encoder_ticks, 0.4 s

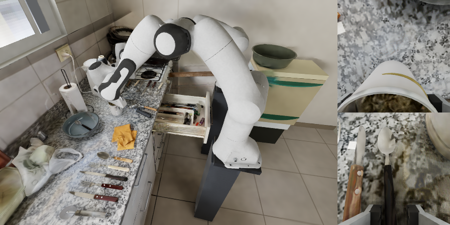R joints 5 72 4 -53 15 125 -51, 770 -174 12, -1 27 -96, 100 6 0, 28. L joints -16 47 5 -92 -20 136 -24, 664 155 59, -6 -16 -98, 95 -32 0, 75. Camera 169 837 694, 17 -73 -67, -97 -23 0
2102,2870,2091,1448,2214,3469,1466,28,1870,2581,2106,998,1820,3595,1778,75

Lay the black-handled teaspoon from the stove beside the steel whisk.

2102,2872,2092,1445,2213,3470,1463,12,1880,2468,2111,866,1830,3602,1836,71
